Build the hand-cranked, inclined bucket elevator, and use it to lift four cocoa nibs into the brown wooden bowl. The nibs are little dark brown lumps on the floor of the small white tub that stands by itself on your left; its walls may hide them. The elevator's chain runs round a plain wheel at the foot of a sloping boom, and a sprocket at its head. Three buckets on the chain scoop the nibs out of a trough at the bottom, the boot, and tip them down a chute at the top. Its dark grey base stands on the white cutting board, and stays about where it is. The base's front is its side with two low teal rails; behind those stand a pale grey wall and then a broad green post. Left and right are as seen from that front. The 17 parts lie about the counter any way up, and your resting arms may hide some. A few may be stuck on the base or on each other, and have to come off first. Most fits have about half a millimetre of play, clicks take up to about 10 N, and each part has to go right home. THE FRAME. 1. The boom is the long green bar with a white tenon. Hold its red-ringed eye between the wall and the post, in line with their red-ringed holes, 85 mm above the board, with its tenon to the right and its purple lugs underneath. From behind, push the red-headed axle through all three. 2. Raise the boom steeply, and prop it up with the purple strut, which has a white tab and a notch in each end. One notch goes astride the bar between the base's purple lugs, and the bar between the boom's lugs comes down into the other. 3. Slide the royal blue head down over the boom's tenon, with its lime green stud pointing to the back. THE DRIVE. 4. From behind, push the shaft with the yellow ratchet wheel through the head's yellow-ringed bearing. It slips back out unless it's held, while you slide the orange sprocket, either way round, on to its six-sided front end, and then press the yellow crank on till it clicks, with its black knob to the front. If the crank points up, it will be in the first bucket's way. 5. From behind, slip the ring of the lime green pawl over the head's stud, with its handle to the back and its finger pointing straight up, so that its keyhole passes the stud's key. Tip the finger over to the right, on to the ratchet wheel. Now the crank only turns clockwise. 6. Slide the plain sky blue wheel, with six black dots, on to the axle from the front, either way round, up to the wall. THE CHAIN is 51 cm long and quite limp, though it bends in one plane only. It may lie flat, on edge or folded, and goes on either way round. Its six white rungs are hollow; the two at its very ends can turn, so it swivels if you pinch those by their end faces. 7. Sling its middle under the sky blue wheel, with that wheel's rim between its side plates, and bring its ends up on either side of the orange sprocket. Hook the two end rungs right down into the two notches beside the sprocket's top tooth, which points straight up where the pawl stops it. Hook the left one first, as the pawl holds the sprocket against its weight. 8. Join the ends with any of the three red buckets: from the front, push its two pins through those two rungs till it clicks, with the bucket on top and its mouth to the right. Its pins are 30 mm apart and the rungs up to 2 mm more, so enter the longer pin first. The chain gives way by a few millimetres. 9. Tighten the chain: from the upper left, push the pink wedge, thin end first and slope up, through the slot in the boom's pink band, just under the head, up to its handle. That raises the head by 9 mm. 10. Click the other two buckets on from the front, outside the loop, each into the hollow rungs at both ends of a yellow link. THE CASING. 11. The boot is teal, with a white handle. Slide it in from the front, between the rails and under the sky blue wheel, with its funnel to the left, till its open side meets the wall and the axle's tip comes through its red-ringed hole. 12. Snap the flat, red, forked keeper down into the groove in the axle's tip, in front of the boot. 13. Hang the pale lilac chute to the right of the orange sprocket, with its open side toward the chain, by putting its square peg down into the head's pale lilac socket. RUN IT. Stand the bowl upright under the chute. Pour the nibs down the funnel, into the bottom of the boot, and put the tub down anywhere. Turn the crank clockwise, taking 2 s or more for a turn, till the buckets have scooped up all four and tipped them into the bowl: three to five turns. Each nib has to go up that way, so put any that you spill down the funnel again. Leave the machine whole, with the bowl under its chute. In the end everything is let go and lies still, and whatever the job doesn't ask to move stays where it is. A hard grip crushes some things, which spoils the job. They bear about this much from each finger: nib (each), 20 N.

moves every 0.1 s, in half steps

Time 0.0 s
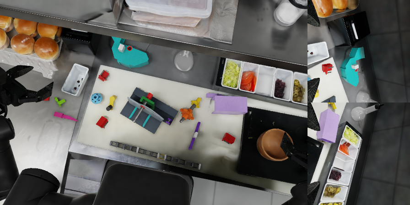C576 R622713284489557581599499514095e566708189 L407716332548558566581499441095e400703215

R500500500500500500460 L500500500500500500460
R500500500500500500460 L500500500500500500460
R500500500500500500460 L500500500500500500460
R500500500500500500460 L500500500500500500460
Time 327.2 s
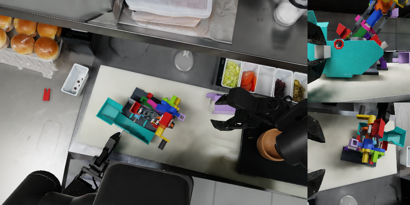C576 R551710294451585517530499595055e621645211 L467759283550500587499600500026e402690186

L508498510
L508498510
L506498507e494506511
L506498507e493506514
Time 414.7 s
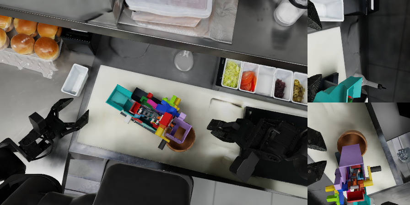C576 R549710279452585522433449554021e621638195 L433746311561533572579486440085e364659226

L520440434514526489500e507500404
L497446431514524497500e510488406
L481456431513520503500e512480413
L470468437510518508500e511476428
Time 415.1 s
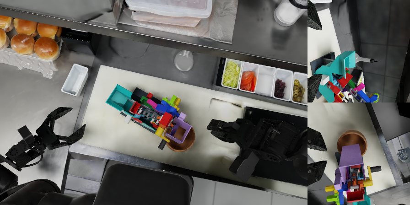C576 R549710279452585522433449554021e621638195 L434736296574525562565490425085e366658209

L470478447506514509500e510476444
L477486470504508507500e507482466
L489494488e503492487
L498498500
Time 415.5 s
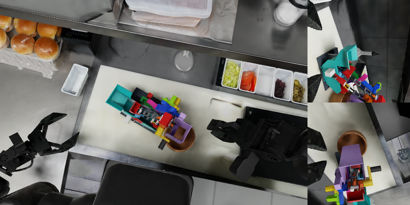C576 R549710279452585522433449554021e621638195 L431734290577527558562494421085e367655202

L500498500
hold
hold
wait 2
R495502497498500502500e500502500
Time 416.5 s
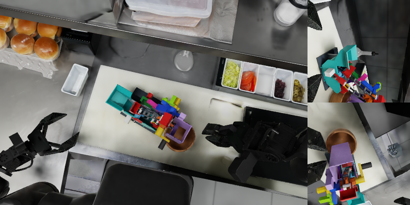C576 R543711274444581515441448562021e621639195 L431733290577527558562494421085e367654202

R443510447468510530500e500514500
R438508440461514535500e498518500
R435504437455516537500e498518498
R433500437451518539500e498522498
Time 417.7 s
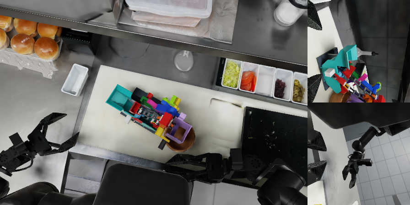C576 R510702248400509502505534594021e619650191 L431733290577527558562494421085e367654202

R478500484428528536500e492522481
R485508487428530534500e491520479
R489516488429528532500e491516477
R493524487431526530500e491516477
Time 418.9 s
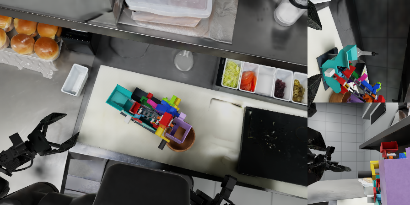C576 R509715242417493555493600501021e616657180 L431733290577527558562494421085e367654202

R498510492487504505500e497502495
R500504498e499500496
hold
hold
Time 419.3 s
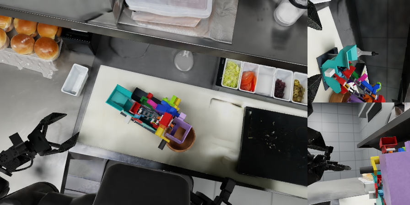C576 R509716241418494556492600498021e615657180 L431733290577527558562494421085e367654202

hold
hold
R509526541501506494500e492522500
R528568625503518485500e478564503
R536568654507522484500e474576510
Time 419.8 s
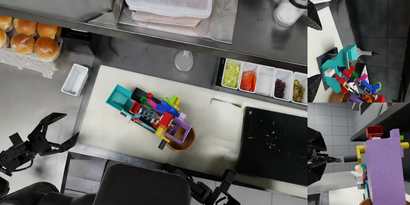C576 R512725255422500562498600497021e613662180 L431733290577527558562494421085e367654202

R521526596508512492500e484544510
R505502530
hold
hold
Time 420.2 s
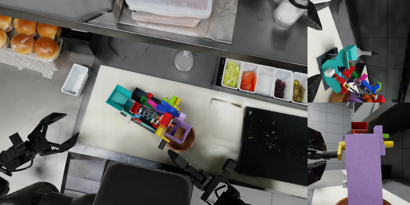C576 R514727262424500565500600500021e612667181 L431733290577527558562494421085e367654202

hold
R500500500500500500514
R500500500500500500514
R500500500500500500511
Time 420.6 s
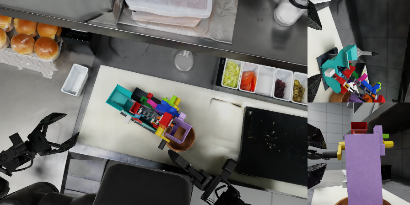C576 R514727263424500565500600500032e611667181 L431733290577527558562494421085e367654202

R500500500500500500505
hold
hold
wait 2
R495498503
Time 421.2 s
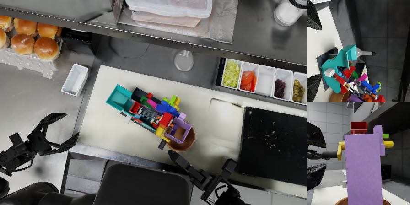C576 R514727263424501565500600500035e611668181 L431733290577527558562494421085e367654202

R491498506
R490496508
R490496508
R492496508
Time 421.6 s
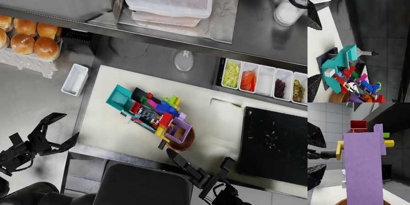C576 R512727264424501565500600499035e611669181 L431733290577527558562494421085e367654202

R493496506
R493498506
R491498506
R491498506
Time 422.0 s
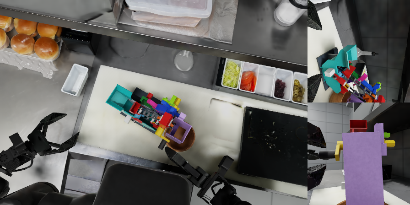C576 R511727265424501565500600499035e610670181 L431733290577527558562494421085e367654202

R493498506
R493498506
R491498506
R491498506
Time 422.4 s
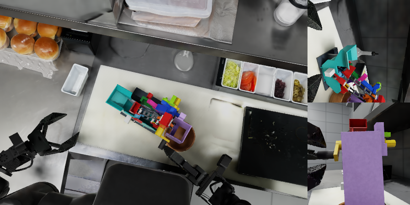C576 R509727266424501565500600500035e609672181 L431733290577527558562494421085e367654202

R495498503
R495498503
R495498503
R497498503500500500472
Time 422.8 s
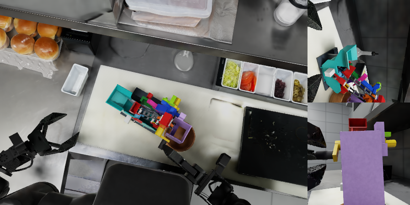C576 R508727267424501565500600500032e609672181 L431733290577527558562494421085e367654202

R498498500500500500472
R498498498500500500478
R498500498500500500490
R500500500500500500490
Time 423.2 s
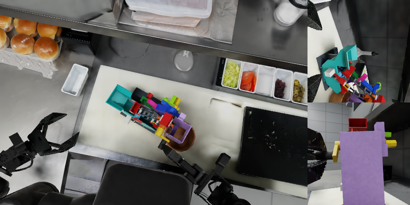C576 R508726267424501565500600500018e609672181 L431733290577527558562494421085e367654202

R500500500500500500490
hold
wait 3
R491506504
R484514510
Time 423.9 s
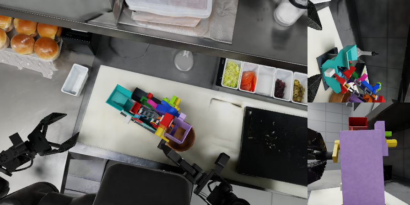C576 R507727268424501565501600500018e608674181 L431733290577527558562494421085e367654202

R478518513
R480516513
R476508513
R474502514
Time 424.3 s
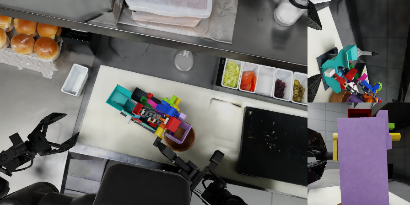C576 R503730270424501565501600499018e605679182 L431733290577527558562494421085e367654202

R473498516
R474498514
R476492513
R476486511
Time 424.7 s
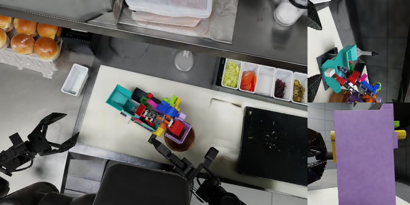C576 R499730273424501565501600499018e602682182 L431733290577527558562494421085e367654202

R476480511
R478480511
R481476508
R485472505
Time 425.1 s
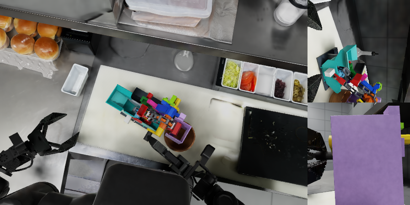C576 R495726275424501565501600499018e602684183 L431733290577527558562494421085e367654202

R487468505
R489470505
R496470501
R501468496
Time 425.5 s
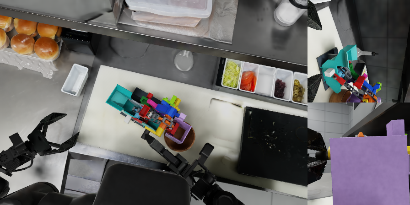C576 R493720275424501565501600500018e602683183 L431733290577527558562494421085e367654202

R505468495
R505474495
R510478492
R516480488
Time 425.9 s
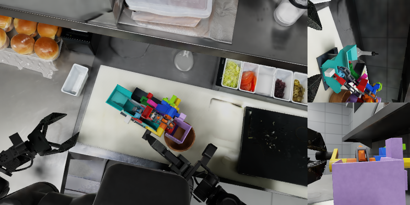C576 R495715274424501565501600500018e605679182 L431733290577527558562494421085e367654202

R517478486
R515482486
R519488485
R523494485
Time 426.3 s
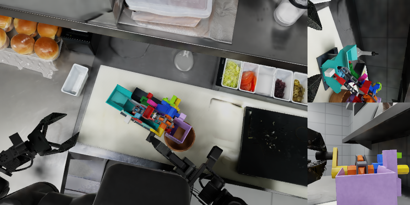C576 R499712272424500565500600500018e609673182 L431733290577527558562494421085e367654202

R525496482
R525498482
R514500489
R512506491
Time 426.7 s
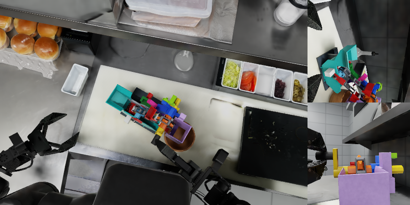C576 R502711270424500565501600500018e611668182 L431733290577527558562494421085e367654202

R514508491
R516512488
R514512491
R514512491
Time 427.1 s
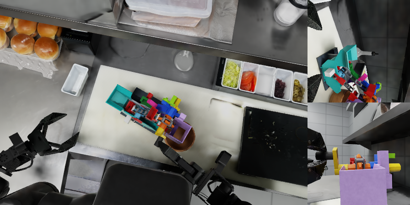C576 R505712268424500565500600500018e612666182 L431733290577527558562494421085e367654202

R512510491
R511510493
R507510494
R507512494
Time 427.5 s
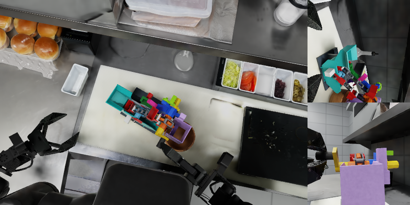C576 R507714267424500565500600500018e613665182 L431733290577527558562494421085e367654202

R505512495
R505512497
R505512497
R505510497
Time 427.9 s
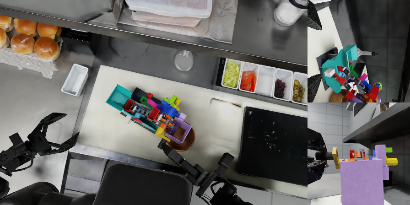C576 R508715267424500565501600500018e613665182 L431733290577527558562494421085e367654202

R503510497
R503510497
R503512497
R503512495
